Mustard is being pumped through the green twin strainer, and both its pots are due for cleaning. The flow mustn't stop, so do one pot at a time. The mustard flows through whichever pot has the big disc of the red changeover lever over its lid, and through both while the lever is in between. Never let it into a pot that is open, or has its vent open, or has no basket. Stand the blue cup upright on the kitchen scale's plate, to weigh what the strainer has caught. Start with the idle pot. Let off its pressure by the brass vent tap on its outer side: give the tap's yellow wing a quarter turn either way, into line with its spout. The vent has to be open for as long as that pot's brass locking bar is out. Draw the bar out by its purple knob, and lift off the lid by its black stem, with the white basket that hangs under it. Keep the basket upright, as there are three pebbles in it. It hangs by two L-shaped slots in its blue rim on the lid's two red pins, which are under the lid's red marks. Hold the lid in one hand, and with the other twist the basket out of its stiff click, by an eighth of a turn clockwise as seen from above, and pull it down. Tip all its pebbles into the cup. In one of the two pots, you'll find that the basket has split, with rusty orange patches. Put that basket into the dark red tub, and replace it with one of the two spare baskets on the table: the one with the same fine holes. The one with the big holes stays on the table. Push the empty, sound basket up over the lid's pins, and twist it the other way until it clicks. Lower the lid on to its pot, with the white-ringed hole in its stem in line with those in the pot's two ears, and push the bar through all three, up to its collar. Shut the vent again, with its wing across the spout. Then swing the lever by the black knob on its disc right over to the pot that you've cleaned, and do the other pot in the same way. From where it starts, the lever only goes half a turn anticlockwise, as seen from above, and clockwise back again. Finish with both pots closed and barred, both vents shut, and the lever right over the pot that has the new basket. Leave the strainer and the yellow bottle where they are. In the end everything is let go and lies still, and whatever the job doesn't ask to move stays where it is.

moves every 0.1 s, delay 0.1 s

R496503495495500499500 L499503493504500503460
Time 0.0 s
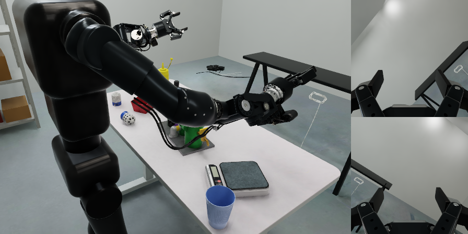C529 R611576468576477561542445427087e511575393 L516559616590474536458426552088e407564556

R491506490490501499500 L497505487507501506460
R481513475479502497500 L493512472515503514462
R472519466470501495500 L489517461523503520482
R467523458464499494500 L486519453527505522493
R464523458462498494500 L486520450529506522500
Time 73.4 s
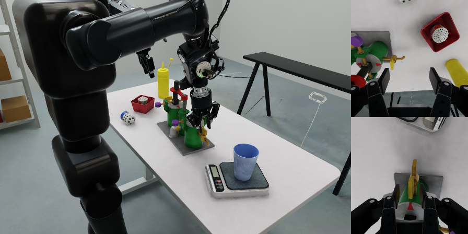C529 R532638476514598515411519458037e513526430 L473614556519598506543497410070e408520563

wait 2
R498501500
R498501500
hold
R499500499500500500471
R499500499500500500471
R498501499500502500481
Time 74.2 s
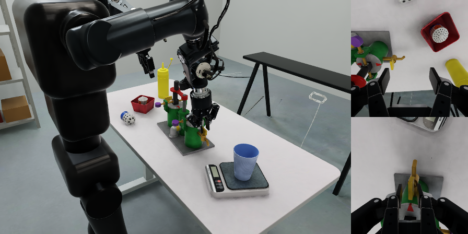C529 R532639476514598515411519458012e514526430 L473614556519598506543497410070e408520563

hold
R500500500502514502500
R500500500504526504500
R500500499505535506500
R499500499506540506500
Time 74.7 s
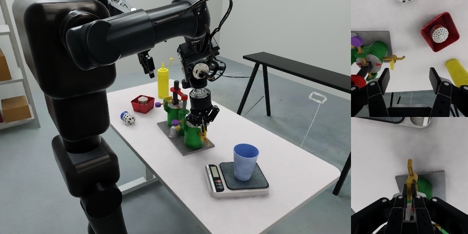C529 R532639476514598515403517484010e515528428 L473614556519598506543497410070e408520563

R499501499506542507500e510515483
R499501499506542507500e508514485
R498501499506543507500
R498501499506542507500
R498501499506541507500
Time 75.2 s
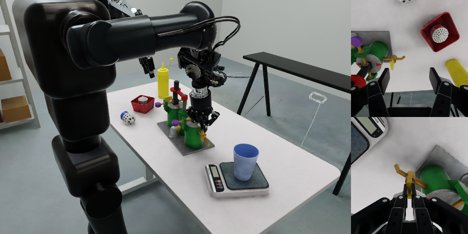C529 R532639475515598515423502564009e519533422 L473614556519598506543497410070e408520563

R498501499506541507500e500497501
R498500499505530505500e497493505
R498499500503518503500
R498499500501509502500
R498500500e499497503
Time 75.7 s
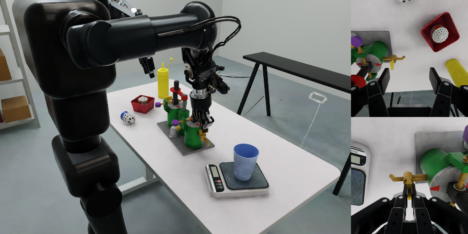C529 R532639475515598516461491592009e519533421 L473614556519598506543497410070e408520563

R498500500
R498500500
R498500500
R498500500
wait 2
R499498500500500500534
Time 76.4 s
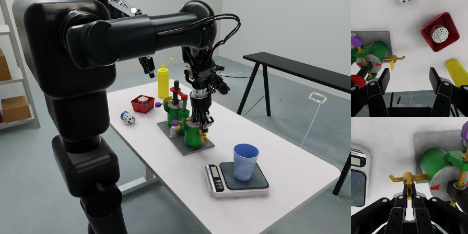C529 R532639475515598515462491592009e518531422 L473614556519598506543497410070e408520563

R499497500500500500534
R498485501500498499523
R498473502501497499506e493469503
R495457512506490496500e489455500
R495446518509483493500
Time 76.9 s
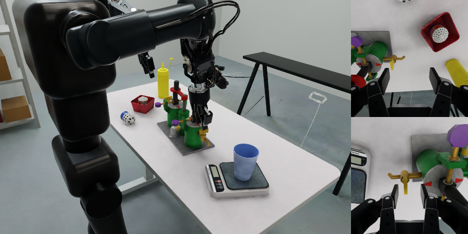C529 R530629477515597519456489589041e516523421 L473614556519598506543497410070e408520563

R490440526513478492500
R489439530515475490500
R483448535516474489500e488471487
R481457538515475489500e489479495
R476480544514477487500
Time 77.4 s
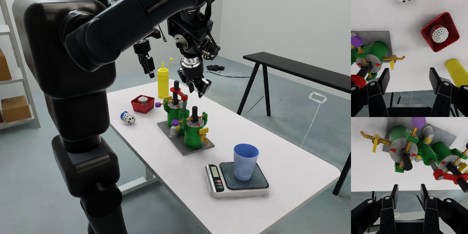C529 R523605492516587547423481561041e512508416 L473614556519598506543497410070e408520563

R471498552514479485500
R463513554513479485500
R463517555513479485500
R470519550511483488500
R477521543508487490500
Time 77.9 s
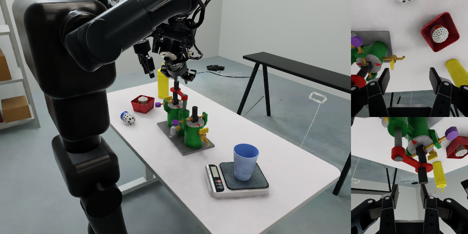C529 R507605521513566574403495522041e508516431 L473614556519598506543497410070e408520563

R489522532504492495500
R497522524502497498500e502534512
R503516515e506528503
R500512508
R501505504
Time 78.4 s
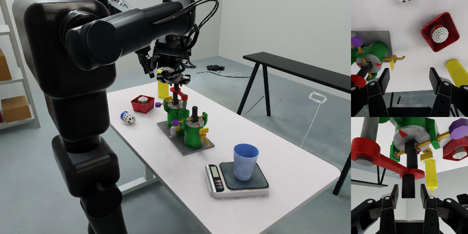C529 R505614532512562578401499515041e507528440 L473614556519598506543497410070e408520563

R501502501
hold
hold
R501499500500499500478 L500500500500500500468
R502499500500499500478 L500500500500500500468
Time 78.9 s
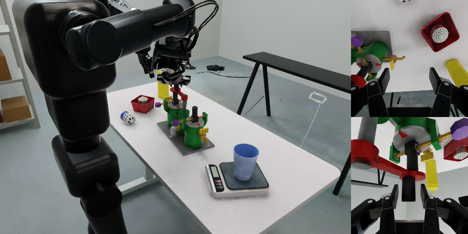C529 R504614532511562578401499515035e507529440 L473614556519598506543497410060e408520563

R503499501500500500485 L500500500500500500478
Re506508494 L499500500500500500495e505487495
R494500498e507508493 Le507484494
R488500495 L502497500
R479500486500500501506 L502499498
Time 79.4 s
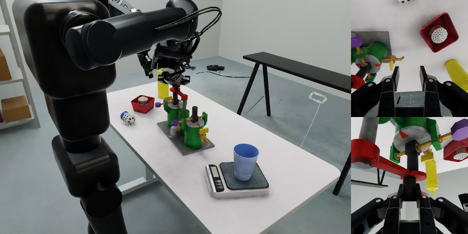C529 R504614532512562578401500516024e509530438 L474613556520598506543497410039e410517561

R474500479 L498502500
R476500470 L498502500e508484492
R480500466e509496486 Le510481490
R489500463e511495483 L503496501
R496500461 L501498500
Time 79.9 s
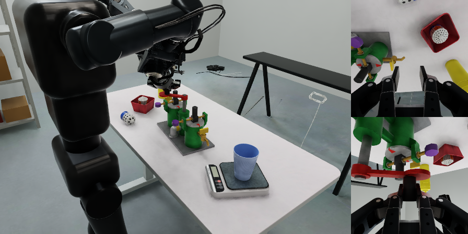C529 R495614519512562578401500515024e511528434 L473614556519598506543497410039e412513560

R505499461 L498501501
R511499463 L498501501e507487492
R519499468 Le508486491
R523499473 L502498501
R525499480e505491480 L509505498
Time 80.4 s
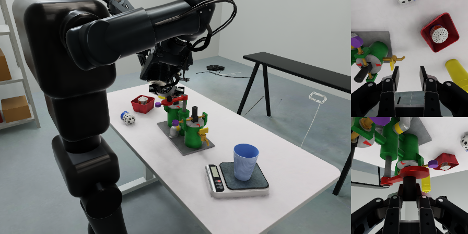C529 R499614502511562578401499515024e516525423 L473613556519598506543497410039e414511558

R526499485e504492483 L515511496
R525499490 L532523491
R525499493 L545533486e551524476
R526499496 L544539485e549531474
R529499498 L536539488
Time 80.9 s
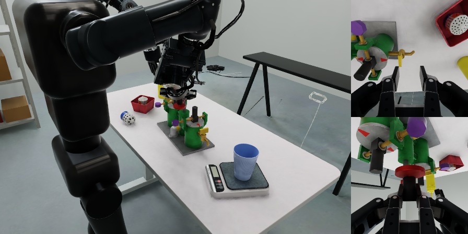C529 R511614495510562578401498514024e519522415 L490624551520598506544497410039e428520552

R529499503 L520537494
R527499506 L510535497
R518499506 L503525500
R511499505 L501516501
R505499503 L502506502
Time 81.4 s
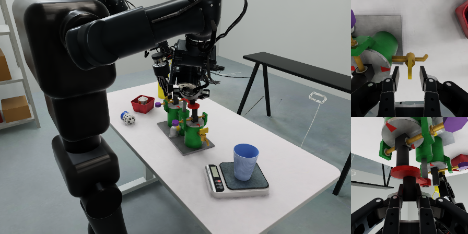C529 R521614497511562577401499515024e519522412 L495638549518598505544497410039e437532547

R502499502 L502502502
L503499502
L502499502
L502499503
L502499503
L503498501
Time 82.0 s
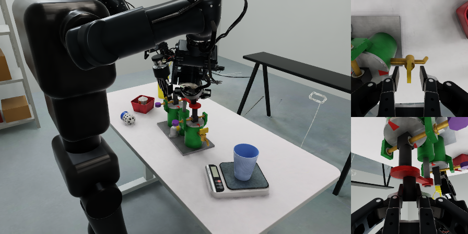C529 R522614497511562577401499515023e519522412 L495639549518598506543497410039e437533546

L502498501
hold
hold
hold
hold
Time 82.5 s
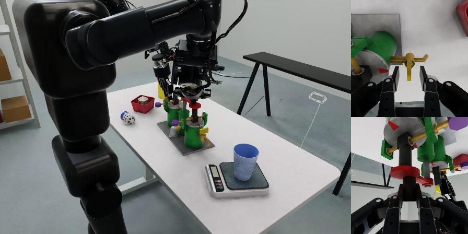C529 R522614497511562577401499515023e519522412 L496639550519598506543497410039e437533546

R500499500500500500537 L500500500500501500470
R500499500500500500537 L500500500500501500470
R499492492500500500526 L499500500500503500481
R498484485500500500508 L499500501501505500500
R497477478 L499501501504520501500
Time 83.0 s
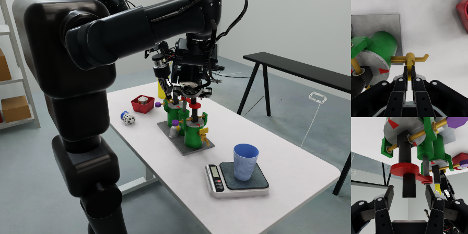C529 R522611495511562578401499515059e519519409 L496639550520598506539497408008e438532545

R496474475 L499501500507535502500
R497479481 L499500501509543503500
R499486487 L499500501510546504500
R499494493 L500500501510546503500e505498494
R499499497 L500500501510546503500e504498494
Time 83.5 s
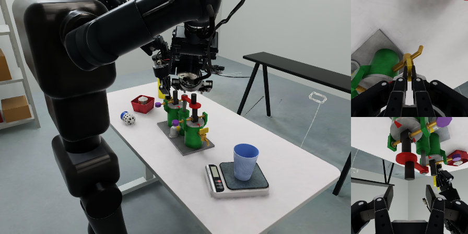C529 R521602487512562578401499515059e517512400 L496639549520598505472511405009e440530543

L500500501510546503500
L500500501510547503500
L500500501508535502500
L500499501506523501500
L500499501503512501500
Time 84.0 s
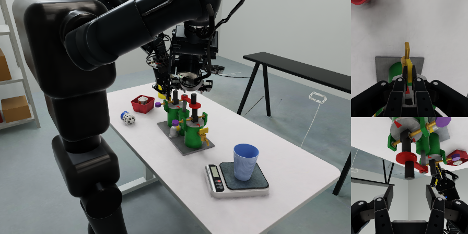C529 R521602487511562578401499515059e517512400 L496639549520598506414521454010e443529539

L500500501501504500500e498502503
Le497502504
hold
hold
hold
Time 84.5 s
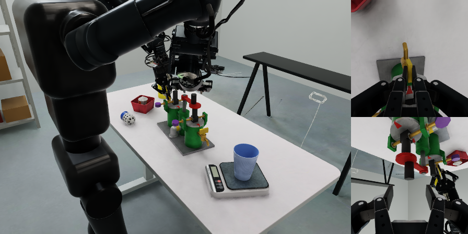C529 R521602487511562578401499515059e517512400 L496639549520598506412521457010e442529539

L500498500500499500536
L500496500500499500536
L499486498500498500526
L497476496499496500507
L495470487496485501500
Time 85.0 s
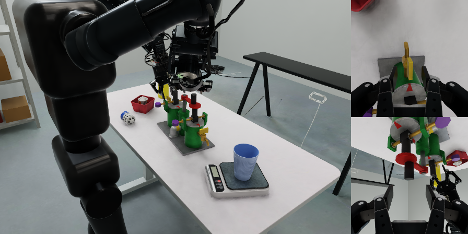C529 R521602487511562578401499515059e517512400 L495635548520598506413520454045e441525540

L492470479495475501500
L489476471493468501500e487482510
L486482469492465502500e486490513
L485493468492463502500
L485501468493463502500
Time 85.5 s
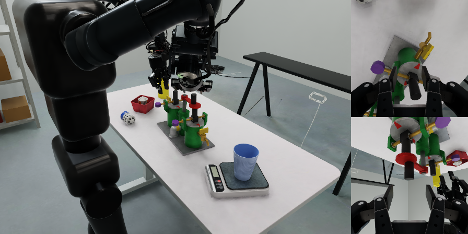C529 R521602487511562578401499515059e517512400 L490624535515599504456510411045e437518543

L483511469493467503500
L484516471494470504500
L490521480496481503500
L494525487498491501500
L497521494499496500500
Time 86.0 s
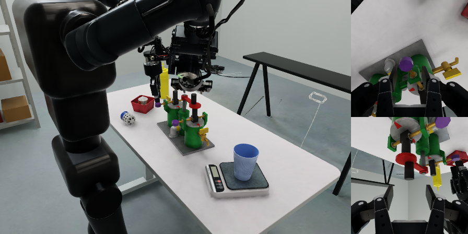C529 R521602487511562578401499515059e517512400 L485632524511599501499501400045e438523544

L497515497
L500507499
L500503498
L501501498
hold
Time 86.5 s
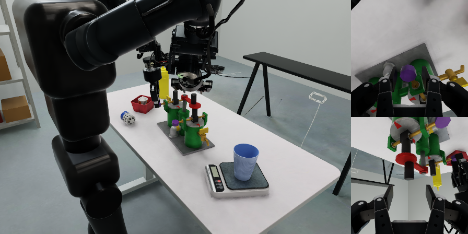C529 R521602487511562578401499515059e517512400 L484636523510599501500501400045e439526543

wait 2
L500500499500500500460
L501500499500500500460
L501500499500500500467
L500501500500500500473
L500501500500500500473
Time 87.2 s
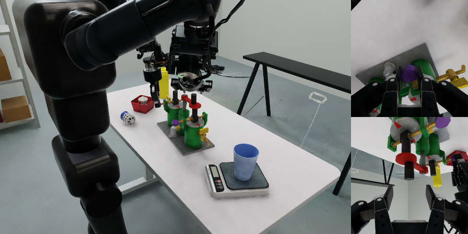C529 R521602487511562578401499515059e517512400 L484636523510600501499501400028e439526543

L501500500500500500473
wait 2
L497500498
L494500496
L481500490
L469499485
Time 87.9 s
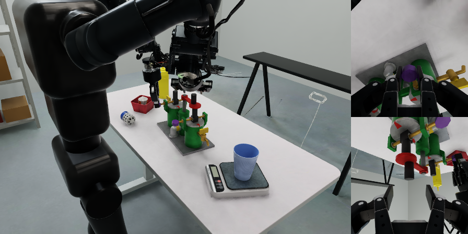C529 R521602487511562578401499515059e517512400 L482636522511599501500501400028e439526544

L460499481
L458499480
L456499480e501487495
L455499480e505486490
L461498483501509501490
